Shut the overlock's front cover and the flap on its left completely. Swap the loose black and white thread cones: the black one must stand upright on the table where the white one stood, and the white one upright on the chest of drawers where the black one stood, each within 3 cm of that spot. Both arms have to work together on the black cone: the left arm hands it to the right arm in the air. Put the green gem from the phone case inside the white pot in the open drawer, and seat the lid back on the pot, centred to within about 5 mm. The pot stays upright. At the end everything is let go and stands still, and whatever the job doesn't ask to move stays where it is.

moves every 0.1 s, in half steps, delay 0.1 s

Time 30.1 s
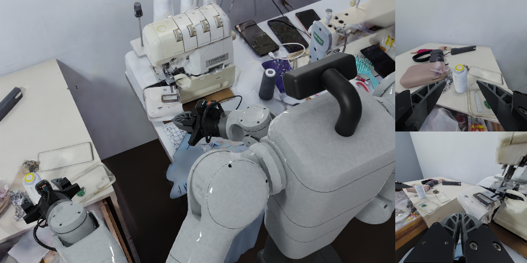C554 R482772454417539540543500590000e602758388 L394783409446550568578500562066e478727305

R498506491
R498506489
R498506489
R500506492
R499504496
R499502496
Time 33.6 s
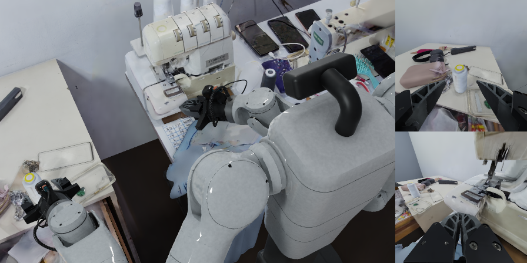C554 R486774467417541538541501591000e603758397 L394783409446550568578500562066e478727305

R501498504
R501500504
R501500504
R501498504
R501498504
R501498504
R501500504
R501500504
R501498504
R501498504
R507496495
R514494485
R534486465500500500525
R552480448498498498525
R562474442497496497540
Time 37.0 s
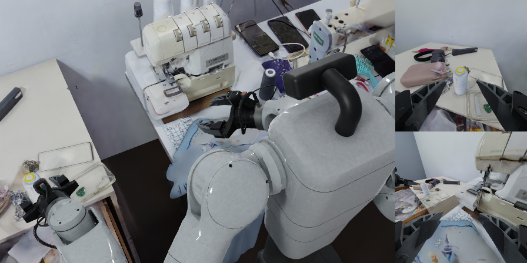C554 R503765454416541536540501592078e619755386 L393781410444549567575496566066e476726306

L495488523513484488500e469482510
L496492520509480486500e465480511
L499500516508478483500e462476512
L502510509507474479500e460474516
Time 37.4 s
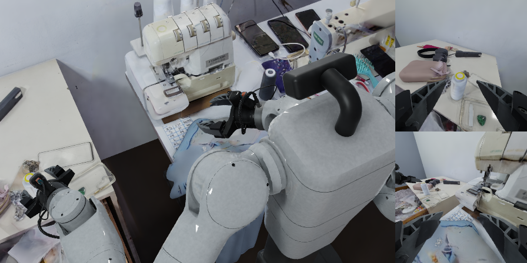C554 R503765454416541536540501592078e619755386 L391779413439549562564483575066e470722307

L509522498502472474500e462472516
L515532489496472472500e461470518
L523540480492470472500e461468520
L534550468488468469500e463466520
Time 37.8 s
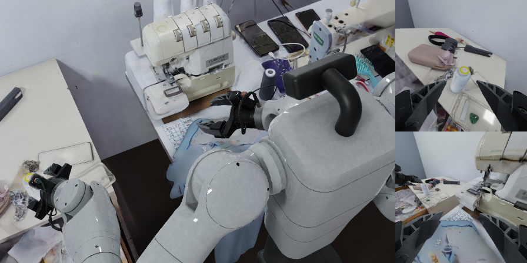C554 R503765454416541536540501592078e619755386 L392784412437559551544473586066e463717310

L542552458483470467500e465466521
L548552447478472469500e467466521
L554546442478472471500e471468520
L558542439475474472500e475470519
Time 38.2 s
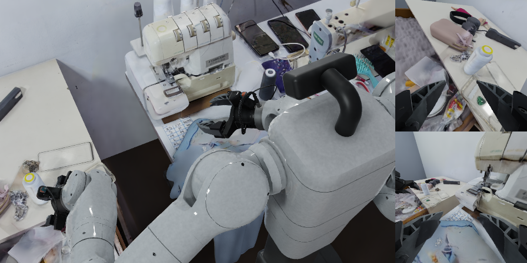C554 R503765454416541536540501592078e619755386 L401796401445580525513478597066e455709315

L558534439475478474500e477474520
L553524444478482479500e482476517
L545516453481484484500e485480513
L537512463485488486500e489486512
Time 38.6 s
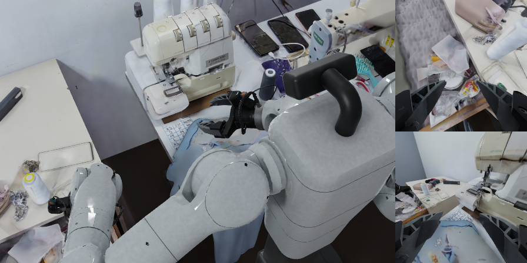C554 R503765454416541536540501592078e619755386 L413802389458591503494493600066e451705318

L521504478490494492500e492492507
L506500493e497496503
hold
hold
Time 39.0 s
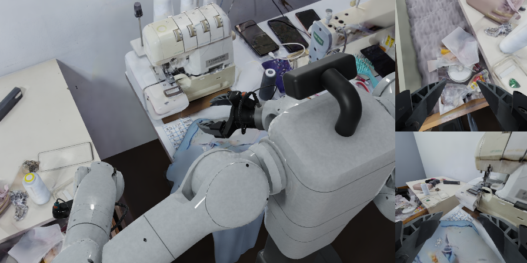C554 R503765454416541536540501592078e619755386 L417803385463593496489500599066e450703319

hold
hold
L491512496500500500493
L483522494500500500493
L463550490500500500478
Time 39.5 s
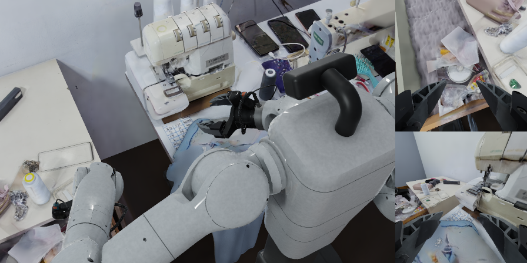C554 R503765454416541536540501592078e619755386 L416804385463593496490500599062e450704320

L449572489500500500481
L457574489500498500488
L470564497
L482546500
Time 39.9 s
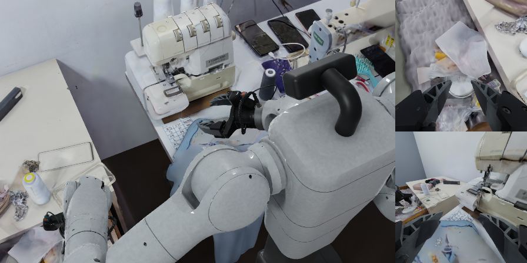C554 R503765454416541536540501592078e619755386 L408817383463593496490500599041e452713322

L486534499
L492516500500500500460
L498506500500500500460
L500502502500500500474
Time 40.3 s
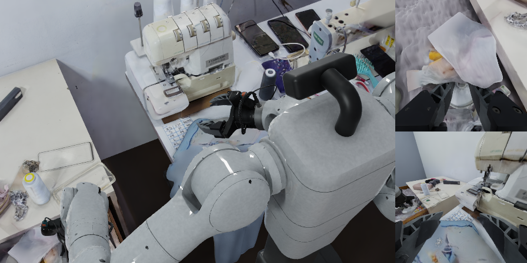C554 R503765454416541536540501592078e619755386 L405823383463593496489500599023e454718323

L500502500500500500482
L500502500500500500482
L502502500500500500482
hold
hold
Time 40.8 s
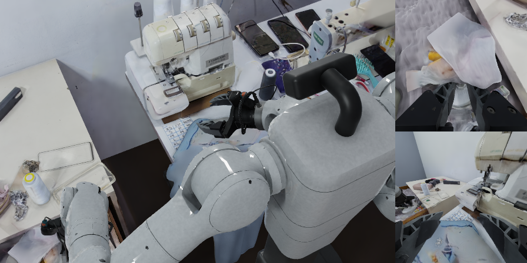C554 R503765454416541536540501592078e619755386 L405823383463593497490500599019e453718323

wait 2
L502490498
L502478498
L509462504500502502490
L516452512500506502490
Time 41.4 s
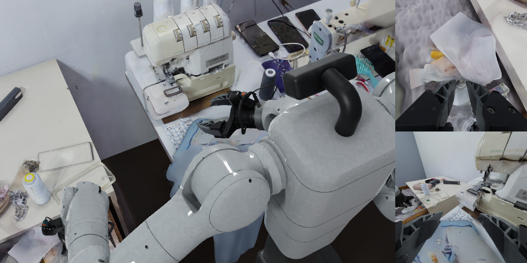C554 R503765454416541536540501592078e619755386 L407821382464593496489500599019e453716323

L546446524500512500490
L566440535502516502490
L573436557502522500490
L570434571500526500490
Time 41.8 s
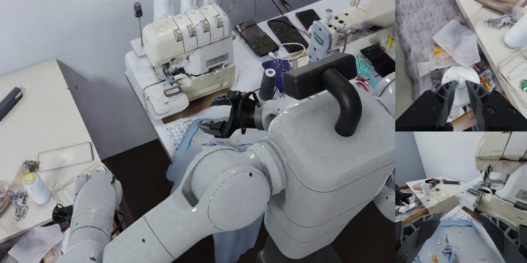C554 R503765454416541536540501592078e619755386 L416810387463593499497500600019e450709322

L553436577502522500490
L546446571502518500490
L529462554504512501490
L520474537504510501490
